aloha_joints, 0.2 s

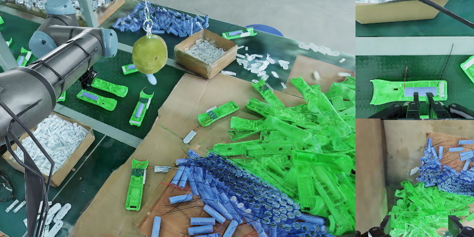R joints 46 -128 110 -94 -71 -42, 369 -288 417, 48 -2 -88, -2 100 -3, 87. L joints 110 -46 65 -109 -90 21, 669 621 68, 0 0 -100, 0 100 0, 15. Camera 160 -10 773, 57 28 -77, 45 -89 0
[1.926, -0.806, 1.138, -1.899, -1.570, 0.362, 0.17, 0.796, -2.230, 1.918, -1.647, -1.244, -0.735, 1.00]

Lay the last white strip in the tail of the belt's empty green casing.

[1.923, -0.916, 1.302, -1.998, -1.567, 0.498, 0.17, 0.796, -2.230, 1.918, -1.647, -1.244, -0.735, 1.00]
